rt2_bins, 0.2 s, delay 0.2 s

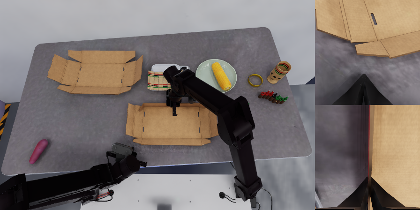R 379 -29 35, 2 27 -96, -100 4 0, 2. L 172 140 20, 65 -19 -73, -30 -95 -1, 0. Camera 0 -14 878, 41 4 -91, -2 -100 -5

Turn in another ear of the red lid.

0 128 128 128 128 128 128 255 136 126 132 128 128 127 255
